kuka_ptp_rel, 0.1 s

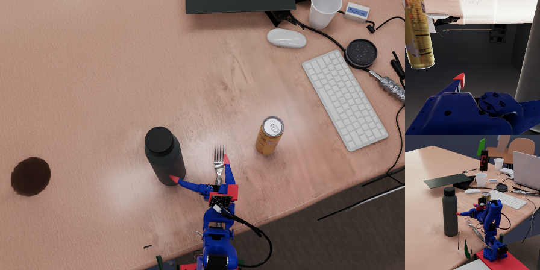R joints 3 -14 81 -68 95, 242 -11 139, 100 -6 2, 6 100 0, 104. Camera 1 2 976, 34 2 -94, 1 -100 -2

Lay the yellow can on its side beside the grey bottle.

PTP_REL {A1 2.99, A2 6.62, A3 -3.14, A4 -3.29, A5 0.01}
GRIP(105.2)
